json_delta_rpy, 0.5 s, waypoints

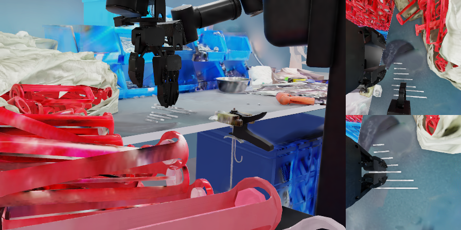R 417 -57 37, -1 0 -100, -2 -100 0, 5. L 350 106 119, 0 0 -100, 0 -100 0, 59. Camera -336 820 239, 63 -75 -21, -77 -64 1

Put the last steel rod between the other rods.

{"right": {"position": {"x": 5.3, "y": -2.2, "z": -12.1}, "rotation": {"roll": 0.1, "pitch": -0.3, "yaw": 0.7}, "grip": 0.00}, "left": {"position": {"x": 0.2, "y": 0.3, "z": 0.0}}}
